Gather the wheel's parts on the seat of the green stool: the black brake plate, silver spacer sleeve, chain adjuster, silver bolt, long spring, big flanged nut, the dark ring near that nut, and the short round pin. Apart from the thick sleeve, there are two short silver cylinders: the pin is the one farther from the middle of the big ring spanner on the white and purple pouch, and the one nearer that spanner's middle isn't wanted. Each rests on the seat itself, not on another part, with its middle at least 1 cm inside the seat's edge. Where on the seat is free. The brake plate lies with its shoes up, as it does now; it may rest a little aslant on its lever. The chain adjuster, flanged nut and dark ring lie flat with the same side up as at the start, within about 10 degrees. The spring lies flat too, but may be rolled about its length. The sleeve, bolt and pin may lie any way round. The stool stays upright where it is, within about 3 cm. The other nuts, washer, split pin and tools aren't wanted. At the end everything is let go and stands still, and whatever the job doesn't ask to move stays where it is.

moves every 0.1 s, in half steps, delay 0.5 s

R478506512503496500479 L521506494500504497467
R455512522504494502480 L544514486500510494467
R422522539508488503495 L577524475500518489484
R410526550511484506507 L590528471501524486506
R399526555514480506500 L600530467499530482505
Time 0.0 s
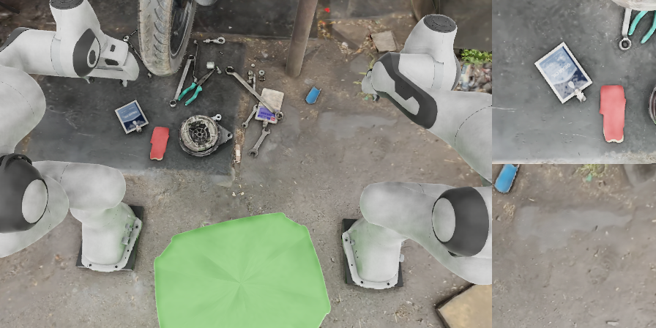C566 R610723402501600501600499493079e604637288 L406721415498600500599502490079e396638299

R399528555515478508500 L605532466499534482500
R396528555518474508500 L600532470498530483500
R397530557518472508500 L593530474499524484500
R396528558518474508500 L570522482500516489500
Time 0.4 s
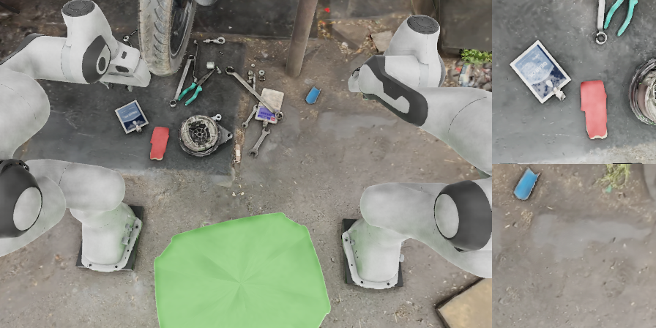C566 R596727409499600507600501503057e605635294 L420726410505600499597495477046e393638299

R396528558518474508500 L552516485499510493500
R396528555518472508500 L523508492
R396528555518472508500 L508502500
R396528558518476508500
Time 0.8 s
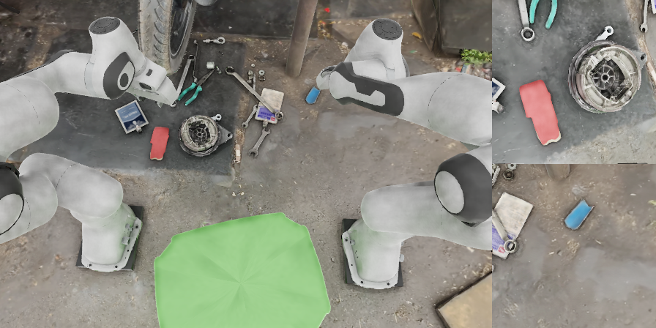C566 R574733420492598519597504522057e604632308 L441732404517598496588483456046e388637303

R396528558515478508500
R402528553514480506500
R409524551511482506500
R430518540508488503500
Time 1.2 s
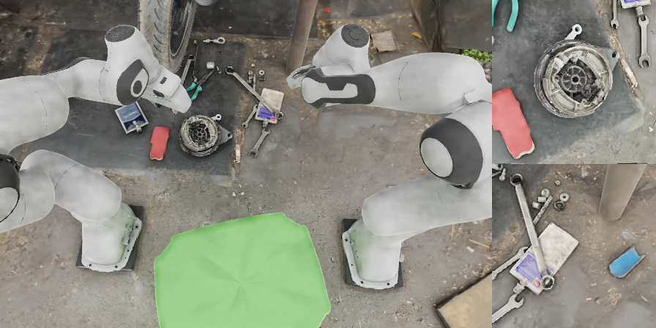C566 R552738432481594529590505543057e599632327 L447734401520598495586480452046e387636307

R449514530506492503500
R477506513
R493502504
hold
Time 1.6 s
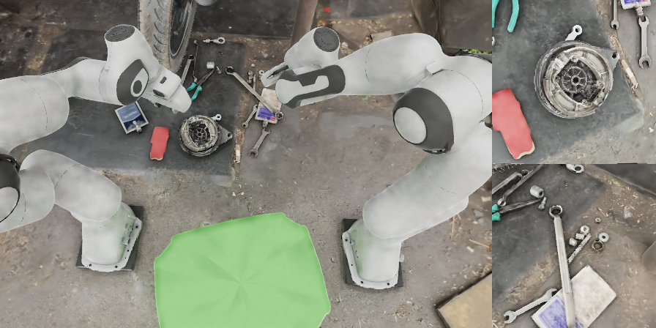C566 R531744442472589535583503556057e592636343 L447734402520598495586480452046e387636307

hold
hold
hold
R487512518493504495500 L514516506504526504500
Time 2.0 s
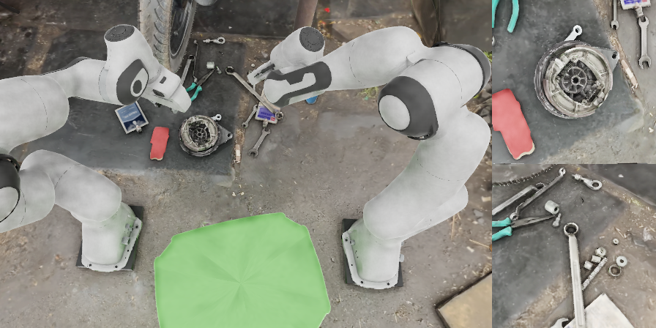C566 R525746446470588536580503559057e589639351 L447734402520598495586480452046e388635308

R472526537486508494500 L529532511507550507500
R448544564472518488500 L539540516508558509500
R439554578461524484500 L533534516508560509500
R434550585458524481500 L525526512508562509500
R436546584464522484500 L525526510508562509500
R452538563476514489500 L526528511508560509500
R461530547489506494500 L525526512508560509500
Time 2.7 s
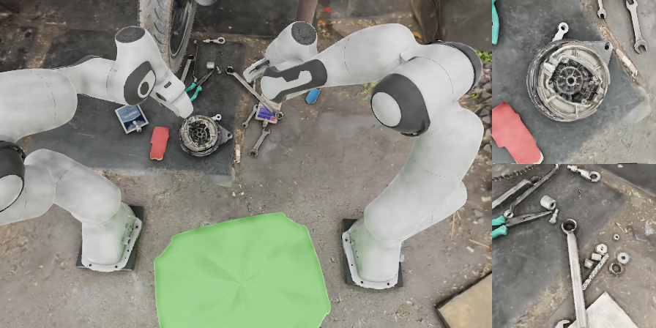C566 R520751452475593528585506553057e584645357 L452739403514599493567486428046e391633315

R482510522 L524524511508562509500
R495502507 L525524510508562509500
L525526510508562509500
L525526512508562509500
